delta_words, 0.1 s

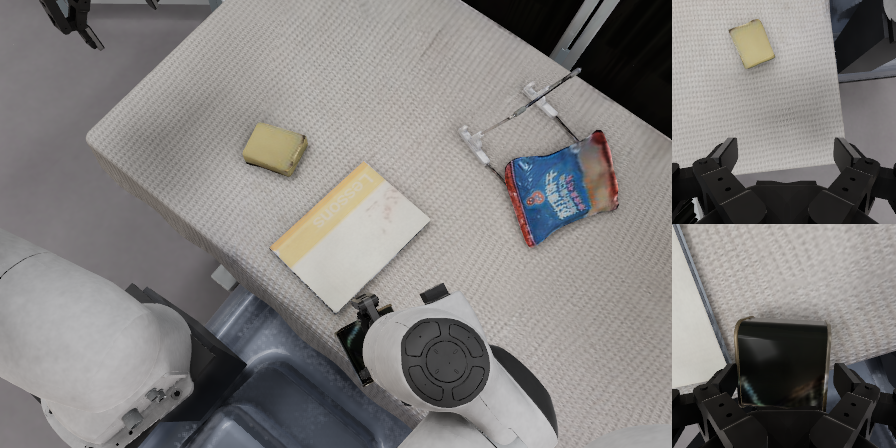R 61 768 90, -8 99 15, 46 17 -87, 85. L -279 602 491, 19 96 -18, -70 0 -71, 85. Camera 828, 0 94 33, 100 0 0

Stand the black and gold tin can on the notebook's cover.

R left 3 down 1 away 9 cw 1 open 1 L right 0 open 1
